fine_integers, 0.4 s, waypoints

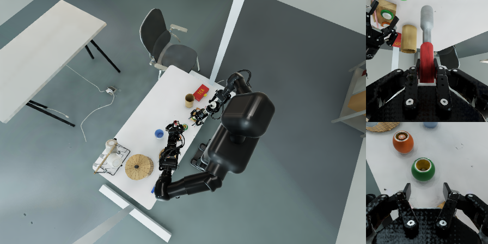R 288 -102 67, 40 61 -68, 85 -53 2, 64. L 362 13 234, 39 -72 -57, 88 48 -1, 26. Camera 147 261 1297, 16 -25 -95, -85 -53 0
28844,-10179,6654,-22586,-12603,-10008,6384,36243,1256,23450,11411,19293,-6067,2630

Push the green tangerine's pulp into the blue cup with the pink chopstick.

28411,-15160,7654,-22118,-15004,-8572,4261,40280,6125,25450,11123,19393,-5904,592
